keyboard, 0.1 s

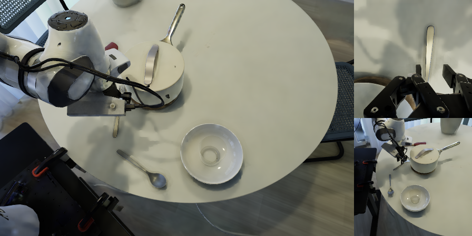R -199 628 344, 0 100 -2, -100 0 0, 37. Camera 671, 0 89 46, 100 0 0

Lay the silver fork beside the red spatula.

> f3 x1
